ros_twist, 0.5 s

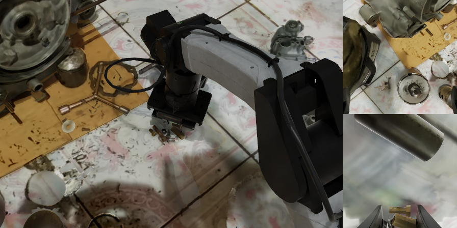R 388 -81 13, -2 0 -100, -36 -93 1, 33. L 275 316 299, 44 -4 -90, -2 -100 3, 98. Camera -9 -5 714, 51 -8 -85, -4 -100 7

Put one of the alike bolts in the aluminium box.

right_twist: {linear: {x: -0.002, y: 0.000, z: 0.000}, angular: {x: 0.02, y: -0.01, z: -0.01}}
right_gripper: {position: 0.024}
left_twist: {linear: {x: 0.000, y: 0.000, z: 0.000}, angular: {x: 0.00, y: 0.00, z: 0.00}}
left_gripper: {position: 0.098}
